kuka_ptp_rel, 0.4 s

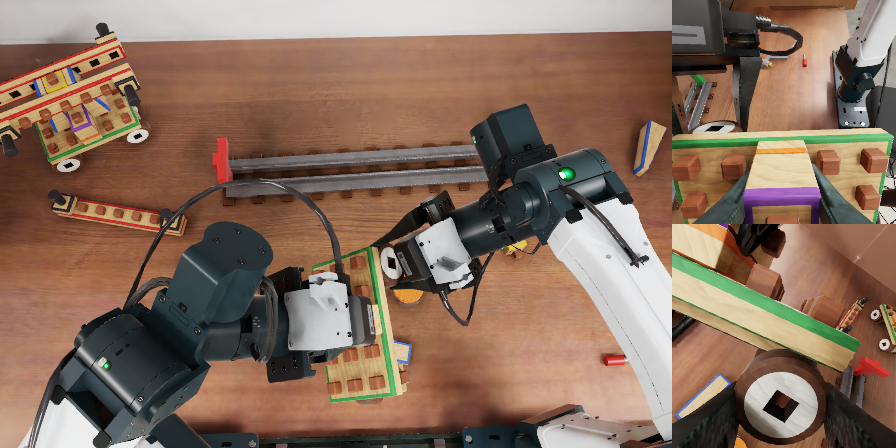R joints 18 84 76 -73 -55 -104, 216 -36 274, -16 82 -55, 84 41 36, 51. L joints -42 56 65 -54 31 32, 139 14 319, 13 -80 -59, -99 -10 -8, 31. Camera 31 29 898, 35 0 -94, -3 -100 -1

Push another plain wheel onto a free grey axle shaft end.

R: PTP_REL {A1 0.43, A2 0.10, A3 0.20, A4 0.02, A5 0.20, A6 0.23}
R: GRIP(9.6)
L: PTP_REL {A1 -0.01, A2 0.27, A3 0.52, A4 -0.14, A5 -0.14, A6 0.08}
L: GRIP(0.0)
